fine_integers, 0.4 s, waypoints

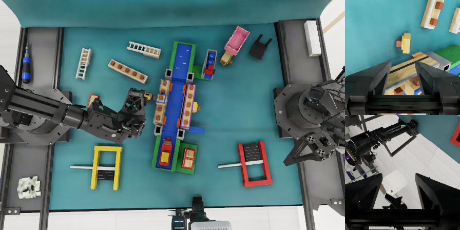R -167 -284 261, -43 68 -60, 6 -64 -77, 49. L 24 109 80, 55 -13 -82, 81 -16 57, 35. Camera -164 7 800, 21 0 -98, -2 -100 0
-16657,-28420,26089,-22324,-3009,4721,4852,2375,10852,8024,20264,16592,4897,3522

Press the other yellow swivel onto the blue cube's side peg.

-16720,-28400,26143,-22295,-2984,4776,4880,3571,10627,7024,20187,16529,5003,3344
